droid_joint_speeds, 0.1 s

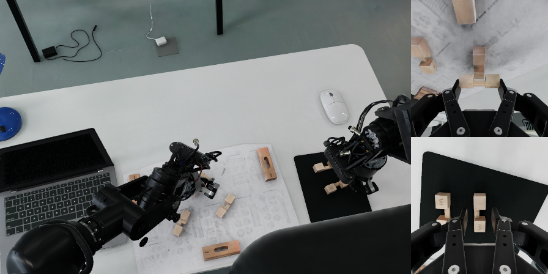R joints 81 -26 -55 60 -132 -7 34, 355 -336 49, 0 0 -100, -97 -23 0, 37. L joints -55 2 -4 -59 96 -27 15, 426 30 46, 38 -34 -86, 64 77 -2, 65. Camera 85 72 964, 44 -7 -90, -16 -99 0

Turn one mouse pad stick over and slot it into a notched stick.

[0.00, 0.00, 0.00, 0.00, 0.00, 0.00, 0.00, 0.59, 0.39, 0.44, 0.11, -0.56, 0.39, 0.76, 0.17, 0.43]
